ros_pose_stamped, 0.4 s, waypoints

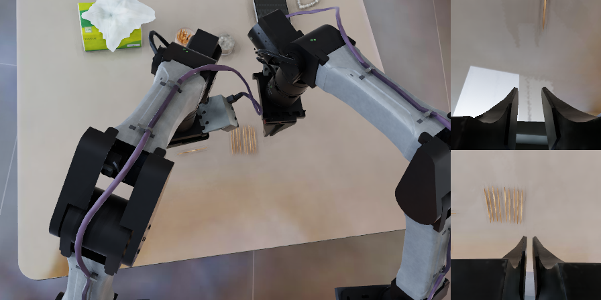R 339 -54 63, 7 2 -100, 7 -100 -2, 7. L 315 166 56, -1 0 -100, -98 -21 1, 28. Camera 0 203 859, 34 -19 -92, -7 -98 18
right_pose: {position: {x: 0.3395, y: -0.0536, z: 0.0628}, orientation: {x: -0.999, y: -0.034, z: -0.037, w: 0.009}}
right_gripper: {position: 0.0067}
left_pose: {position: {x: 0.3148, y: 0.1655, z: 0.0556}, orientation: {x: 0.779, y: -0.627, z: -0.004, w: 0.002}}
left_gripper: {position: 0.0279}

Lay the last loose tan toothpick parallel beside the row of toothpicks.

right_pose: {position: {x: 0.3431, y: -0.0919, z: 0.0650}, orientation: {x: -0.966, y: -0.179, z: -0.184, w: 0.035}}
right_gripper: {position: 0.0064}
left_pose: {position: {x: 0.3148, y: 0.1636, z: 0.0568}, orientation: {x: 0.779, y: -0.627, z: -0.006, w: 0.000}}
left_gripper: {position: 0.0280}
